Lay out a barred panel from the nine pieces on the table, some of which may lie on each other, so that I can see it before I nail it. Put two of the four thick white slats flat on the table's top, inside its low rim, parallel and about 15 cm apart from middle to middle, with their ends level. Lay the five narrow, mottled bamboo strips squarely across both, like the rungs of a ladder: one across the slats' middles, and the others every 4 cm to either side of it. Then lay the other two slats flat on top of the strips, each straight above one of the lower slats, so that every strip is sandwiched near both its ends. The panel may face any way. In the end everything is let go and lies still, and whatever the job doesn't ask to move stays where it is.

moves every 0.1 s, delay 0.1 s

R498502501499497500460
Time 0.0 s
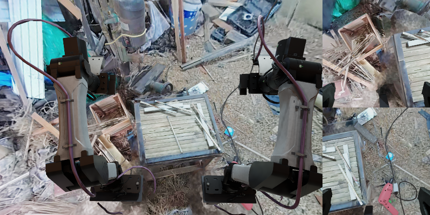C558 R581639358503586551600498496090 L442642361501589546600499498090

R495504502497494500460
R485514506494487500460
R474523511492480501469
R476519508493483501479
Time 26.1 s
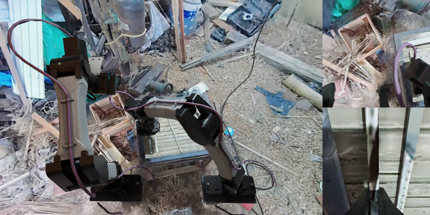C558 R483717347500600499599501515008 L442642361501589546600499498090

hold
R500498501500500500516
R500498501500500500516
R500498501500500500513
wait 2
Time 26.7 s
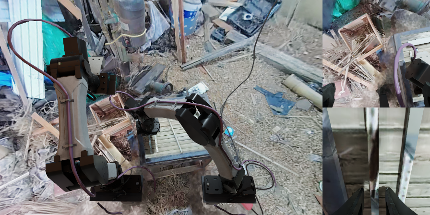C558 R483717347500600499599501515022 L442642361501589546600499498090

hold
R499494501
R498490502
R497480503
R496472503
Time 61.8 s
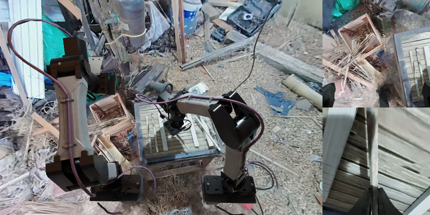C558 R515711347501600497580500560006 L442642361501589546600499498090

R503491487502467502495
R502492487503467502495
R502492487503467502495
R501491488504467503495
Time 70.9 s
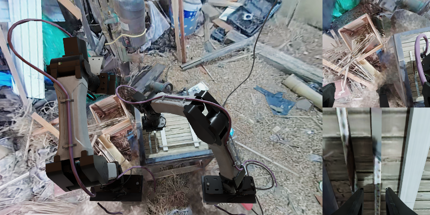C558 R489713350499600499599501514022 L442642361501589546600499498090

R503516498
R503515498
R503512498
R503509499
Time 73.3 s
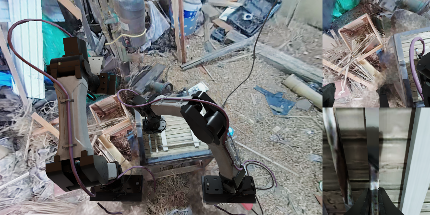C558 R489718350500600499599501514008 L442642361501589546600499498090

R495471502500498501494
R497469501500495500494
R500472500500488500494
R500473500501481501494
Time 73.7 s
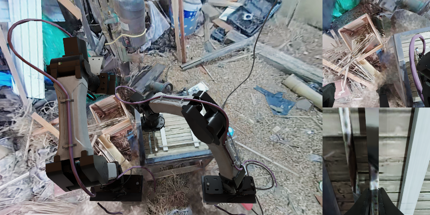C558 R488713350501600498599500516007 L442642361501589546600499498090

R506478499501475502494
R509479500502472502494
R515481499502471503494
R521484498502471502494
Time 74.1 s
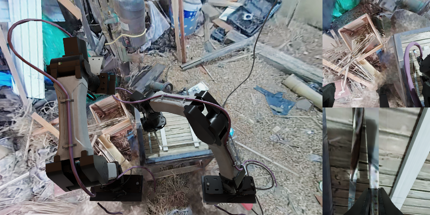C558 R489711349502600498594499534008 L442642361501589546600499498090

R524487499502471502494
R522487502503471503494
R520487503503470504494
R519487503503470504494
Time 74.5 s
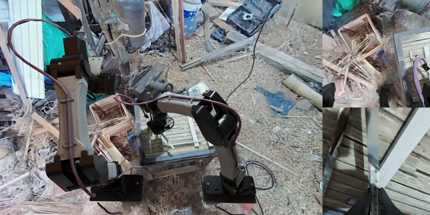C558 R497710347504600496582499558008 L442642361501589546600499498090

R518488503503470505494
R518489503503470504494
R518489502503469504494
R518489502503469504494
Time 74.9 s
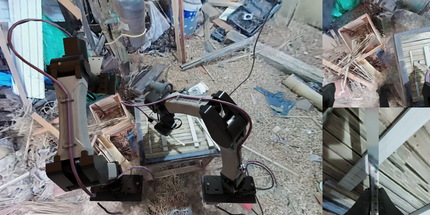C558 R504709346504600497563500578008 L442642361501589546600499498090

R518489501503469505494
R518490501503470505494
R518490501503470504494
R517490501503470504494
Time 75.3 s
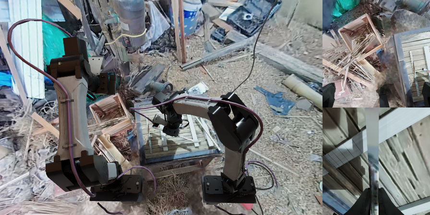C558 R512709344504600497536501593008 L442642361501589546600499498090

R515492502503469504494
R514494502502469504494
R509500502502470504494
R505505503502472504494
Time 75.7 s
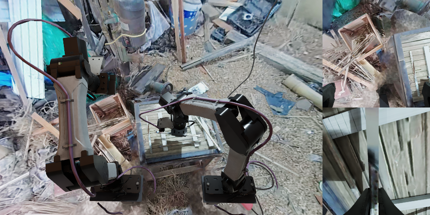C558 R518709344504600498509501600008 L442642361501589546600499498090

R500503503502479504494
R498503504502486505494
R497504505502492504494
R498506503501495504494
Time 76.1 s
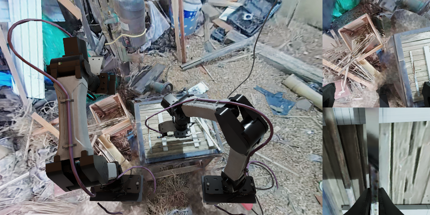C558 R519712344503600499489501599008 L442642361501589546600499498090

R498505503501497503494
R498506502500498503494
R499507502
R499508501
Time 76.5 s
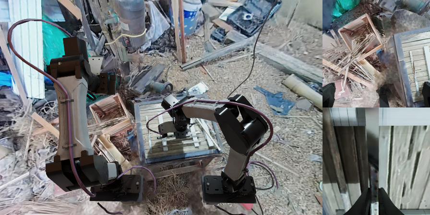C558 R518713344501600501486499599008 L442642361501589546600499498090

R500507500
R500505500
R500504500
R500503500
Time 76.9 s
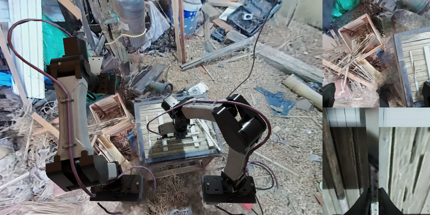C558 R518715344501600501485499599008 L442642361501589546600499498090

R500503500
hold
hold
hold
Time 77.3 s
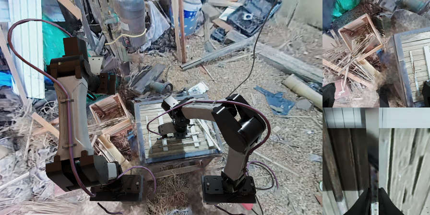C558 R518716345501600502485498599008 L442642361501589546600499498090

hold
hold
R499501498
R498500498
R498500499
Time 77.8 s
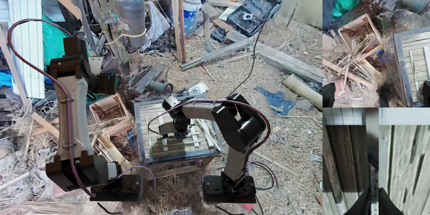C558 R519716345500600501485499599008 L442642361501589546600499498090

hold
hold
hold
hold
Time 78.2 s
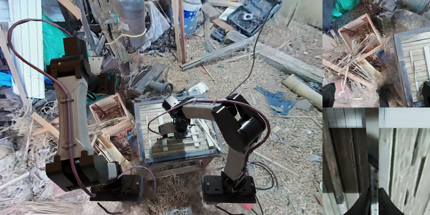C558 R518716344499600500485500599008 L442642361501589546600499498090

R500499500500500500516
R500499500500500500516
R500499500500500500513
hold
hold
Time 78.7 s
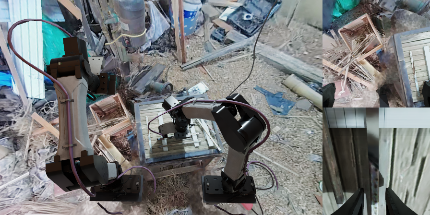C558 R518716344499600500485500599022 L442642361501589546600499498090

hold
R500496501
R500493501
R500487501
R499480501501501500500
R498474503501508501500
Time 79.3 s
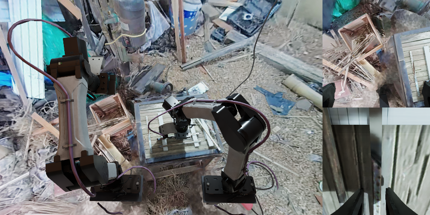C558 R519716344500600499485502599022 L442642361501589546600499498090

R498470504502514501500
R504473504502522501500
R511478502502527501500
R522484501501530500500
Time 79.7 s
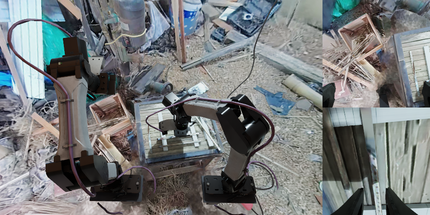C558 R519710344500600499497501600022 L442642361501589546600499498090

R528488501501531500500
R533493499500531500500
R535494498500530500500
R534494499500530500500
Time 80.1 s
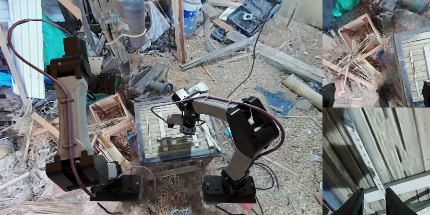C558 R528708346500600499527501596022 L442642361501589546600499498090

R533493499501530500500
R532493500501530501500
R532494499501528501500
R522494499501521501500
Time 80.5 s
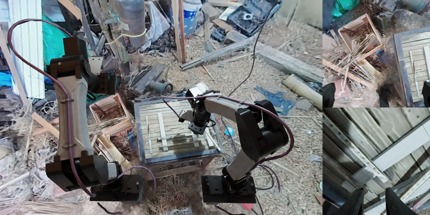C558 R540708347500600498555502584022 L442642361501589546600499498090

R518495499501518500500
R515495499501516500500
R516495499501516500500
R515494499502514500500
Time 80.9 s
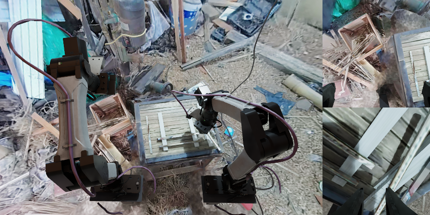C558 R546708347499600498569502572022 L442642361501589546600499498090

R512494499502513500500
R510495499501513500500
R509495499501514500500
R509495499501514500500
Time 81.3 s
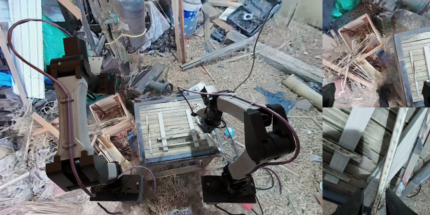C558 R550707348499600498577502564022 L442642361501589546600499498090

R508495499501512500500
R507495499502512500500
R505495498502511500500
R503495498502509500500
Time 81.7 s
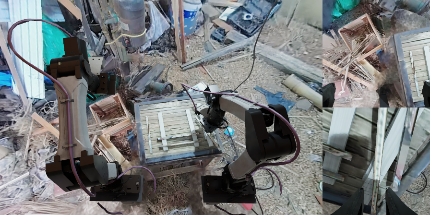C558 R553707348499600498584502554022 L442642361501589546600499498090

R501495500502506500500
R501496500502504500500
R501496500502503500500
R501496500
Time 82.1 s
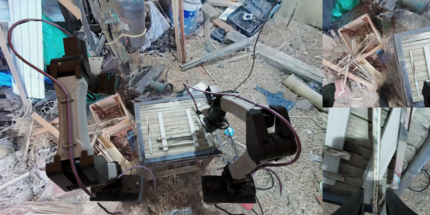C558 R554707347499600498587502549022 L442642361501589546600499498090

R500496501
R500497500
hold
hold
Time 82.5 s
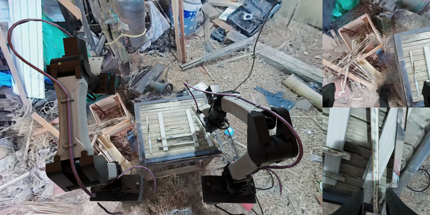C558 R554706348498600500588502548022 L442642361501589546600499498090

hold
hold
R500504499
R500507498
R500513499
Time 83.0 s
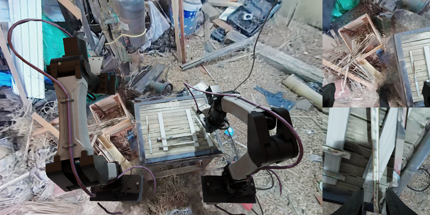C558 R554706347499600499588502547022 L442642361501589546600499498090

R500515502
R500515505
R499514506
R499512506
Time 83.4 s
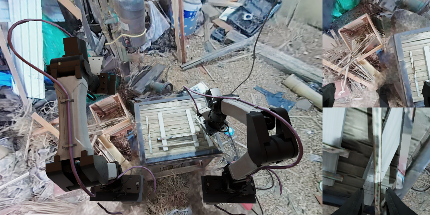C558 R554710345499600499588502547022 L442642361501589546600499498090

R499512506
R500513505
R500514504
R500513503
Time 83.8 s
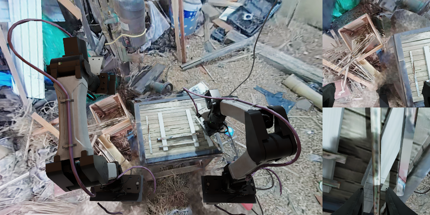C558 R554712346498600499588502547022 L442642361501589546600499498090

R500510504
R500508504
R499506504
R499506502
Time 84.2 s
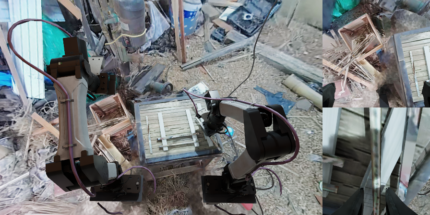C558 R554713346498600500588501547022 L442642361501589546600499498090

R500506502
R500506502
R500505501
R500502501
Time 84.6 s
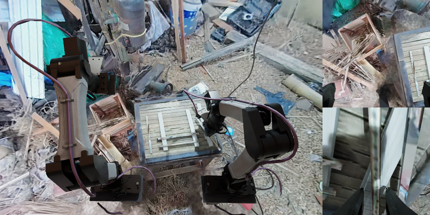C558 R554714347498600500588502547022 L442642361501589546600499498090

hold
hold
hold
hold
R501500500500500500478
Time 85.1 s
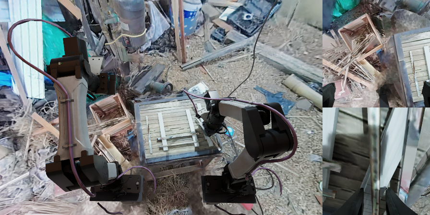C558 R554715347498600500588501547022 L442642361501589546600499498090

R501500500500500500478
R500500500500500500493
R500500500499500500494
R500500500499500500494
hold
R500496500
R500493500
R500486500
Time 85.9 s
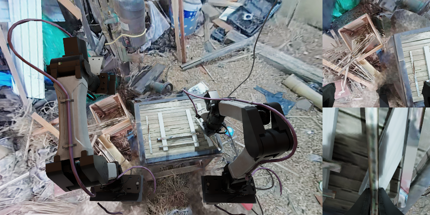C558 R554715347498600500588502547008 L442642361501589546600499498090

R500479500
R499474503501497500494
R499471504503494500494
R498475503503486500494
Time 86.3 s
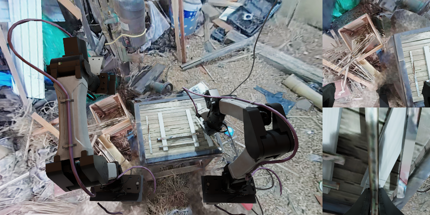C558 R554712346499600497588502548008 L442642361501589546600499498090

R497480502502479500494
R489486504501474500494
R481488507502471500494
R471491510502469500494
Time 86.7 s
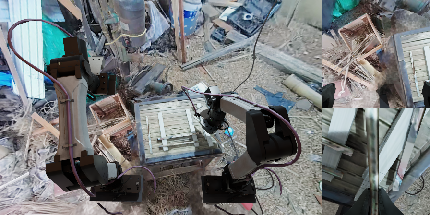C558 R552708347499600498579502562008 L442642361501589546600499498090

R466494511501469500494
R463496511501470500494
R462496512501470500494
R462495512502471500494
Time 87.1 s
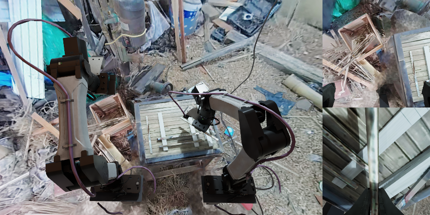C558 R541707349499600498556502583008 L442642361501589546600499498090

R462495512502471500494
R462495512501471500494
R462495512501470500494
R466498510501470500494
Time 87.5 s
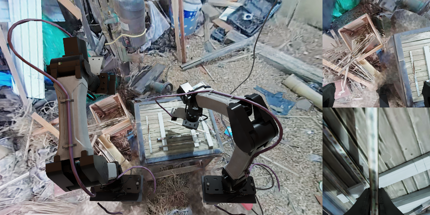C558 R529707352499600500530501595008 L442642361501589546600499498090

R470500507501470500494
R480505504501471499494
R486509504501472500494
R492507503501479500494
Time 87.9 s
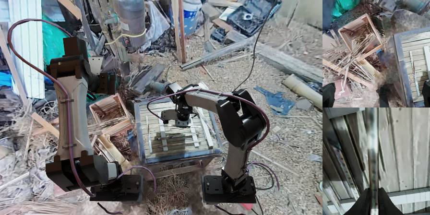C558 R521708354500600499506501600008 L442642361501589546600499498090

R494507504502485501494
R494508503502490501494
R495509502501493501494
R497510499500495500494
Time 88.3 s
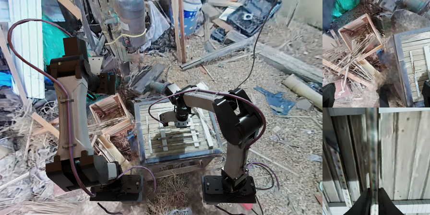C558 R519711355499600500490500599008 L442642361501589546600499498090

R498510498500496500494
R498509498500497500494
R497507498
R497506498
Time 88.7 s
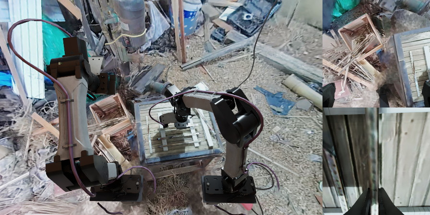C558 R519713355499600500488500599008 L442642361501589546600499498090

R498506498
R498506497
R499506497
R499505497
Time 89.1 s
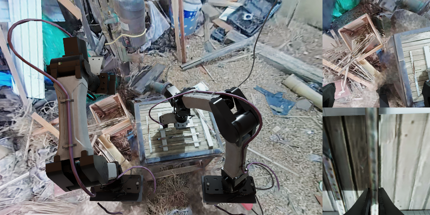C558 R519715355499600501488499599008 L442642361501589546600499498090

R498503497
R498502497
R498502497
R499502497
R499502497
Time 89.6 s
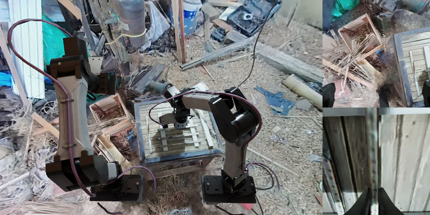C558 R519715355499600501487499599008 L442642361501589546600499498090

R499502498
hold
hold
hold
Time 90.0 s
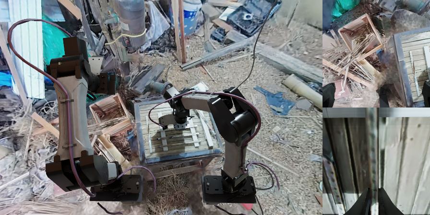C558 R519716355500600500486500599008 L442642361501589546600499498090

hold
R500499500500500500516
R500499500500500500516
R500500500500500500513
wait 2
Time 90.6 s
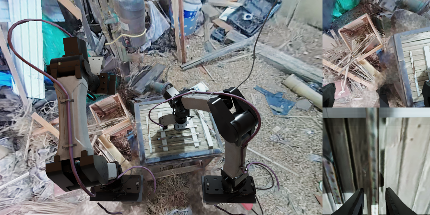C558 R519716355500600500486500599022 L442642361501589546600499498090

hold
R500496500
R500493501
R500486501
R500480501
R498474502501507501500
R496469504502513501500
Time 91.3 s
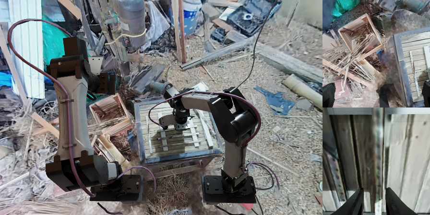C558 R519715354501600498486502599022 L442642361501589546600499498090

R492470504502521501500
R488474503502525501500
R483480501502528501500
R480485500501530501500
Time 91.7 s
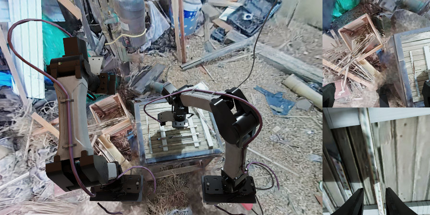C558 R517710354501600498502502600022 L442642361501589546600499498090

R477487500501531501500
R475490501501532501500
R475494500500533500500
R476497499499533500500
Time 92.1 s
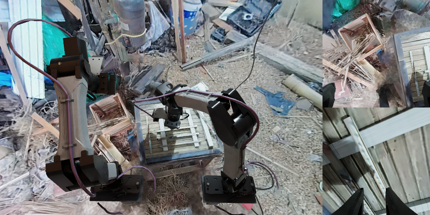C558 R510708353500600500527500596022 L442642361501589546600499498090

R476496499500533500500
R475495500500533500500
R474495500500533501500
R474495501500533501500
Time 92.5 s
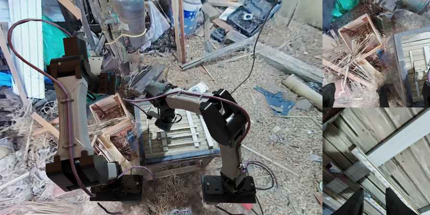C558 R502708351501600499553501585022 L442642361501589546600499498090

R475495500500533501500
R475495500500533501500
R474495500500533501500
R475496500500532501500
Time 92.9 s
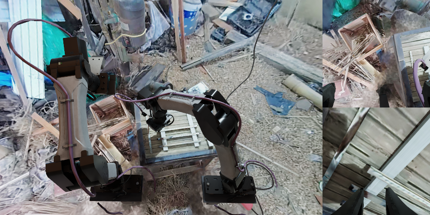C558 R494708350500600499574501567022 L442642361501589546600499498090

R482496501500525500500
R484497501500523500500
R486497501500521500500
R485497501501520501500
